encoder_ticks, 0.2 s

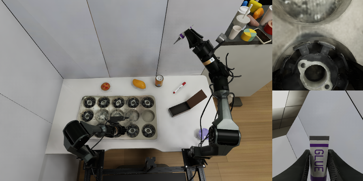R joints -7 85 -92 -58 -50 108, 408 -198 655, 61 61 50, 79 -43 -44, 24. L joints -49 94 -20 58 17 -103, 178 182 23, 27 -1 -96, -1 -100 0, 83. Camera -111 17 1082, 50 2 -87, -1 -100 -3
1969,3020,998,1387,1474,3277,24,1488,3114,1818,2708,2237,872,83

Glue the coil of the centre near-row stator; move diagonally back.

1969,3020,998,1387,1474,3277,10,1492,3049,1789,2502,2297,1097,69
